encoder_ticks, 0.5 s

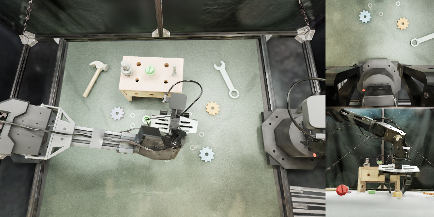R joints 2 -51 35 -2 96 4, 2 -336 258, 1 20 -98, 100 0 1, 58. L joints -6 45 -16 44 71 -107, 89 -55 13, 64 -4 -77, 9 100 3, 44. Camera -58 -45 645, 25 5 -97, 2 -100 -5
2074,1464,2442,2025,3138,2097,58,1980,2559,1865,2550,2854,829,44

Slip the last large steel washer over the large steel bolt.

2074,1464,2442,2025,3138,2097,57,1980,2557,1860,2548,2860,831,21
